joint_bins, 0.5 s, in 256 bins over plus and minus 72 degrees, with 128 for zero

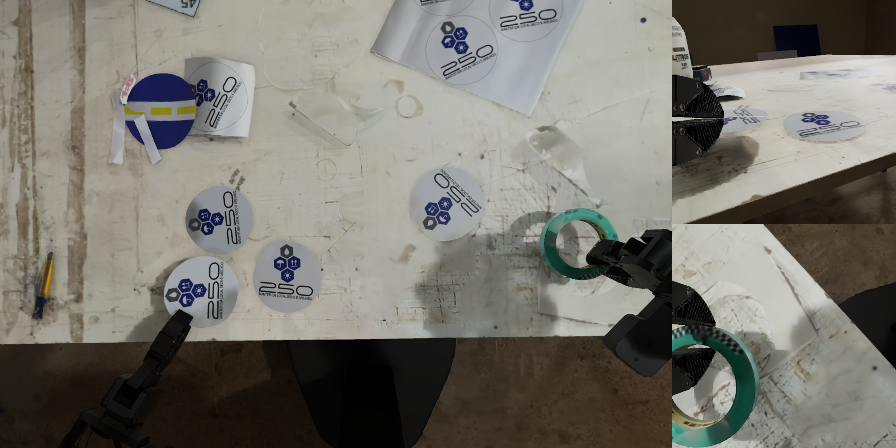R joints -29 -98 52 -134 17 -8 65, 261 -346 65, 0 0 -100, 64 76 0, 19. L joints 75 17 36 -124 -74 -38 25, 167 303 59, 84 -43 -33, -28 16 -95, 0. Camera 298 8 705, 3 7 -100, 0 -100 -7

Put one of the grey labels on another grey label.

128 128 128 128 128 128 128 0 113 136 102 102 128 141 83 0
